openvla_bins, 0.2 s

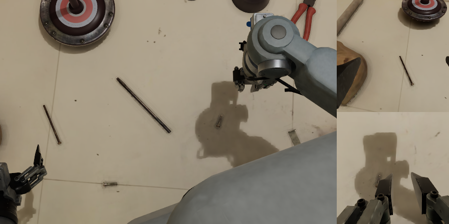R 188 -54 1108, 0 25 97, 100 2 -1, 25. L -326 75 970, -8 -70 71, 99 -10 1, 101. Camera 1191, 0 -17 -99

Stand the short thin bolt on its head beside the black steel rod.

117 139 140 104 129 144 61 128 128 128 128 128 128 255
